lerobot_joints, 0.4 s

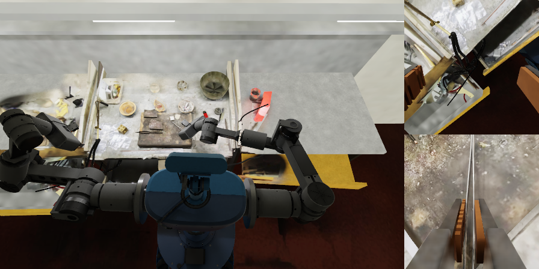R joints -11 102 -65 -113 -57 -148, 423 84 71, 29 46 -84, 77 -63 -8, 6. L joints -69 6 -116 -126 131 -5, 222 486 342, 29 -2 -96, -64 -74 -18, 68. Camera -165 -13 1140, 47 0 -88, 4 -100 2
{"right_j1.pos": -10.7, "right_j2.pos": 101.7, "right_j3.pos": -65.0, "right_j4.pos": -112.9, "right_j5.pos": -56.7, "right_j6.pos": -148.2, "right_grip.pos": 9, "left_j1.pos": -69.0, "left_j2.pos": 6.2, "left_j3.pos": -115.7, "left_j4.pos": -125.6, "left_j5.pos": 131.3, "left_j6.pos": -4.6, "left_grip.pos": 100}

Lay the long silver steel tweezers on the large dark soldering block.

{"right_j1.pos": -14.7, "right_j2.pos": 106.6, "right_j3.pos": -57.4, "right_j4.pos": -114.9, "right_j5.pos": -54.3, "right_j6.pos": -151.4, "right_grip.pos": 0, "left_j1.pos": -69.0, "left_j2.pos": 6.2, "left_j3.pos": -115.7, "left_j4.pos": -125.6, "left_j5.pos": 131.3, "left_j6.pos": -4.6, "left_grip.pos": 100}
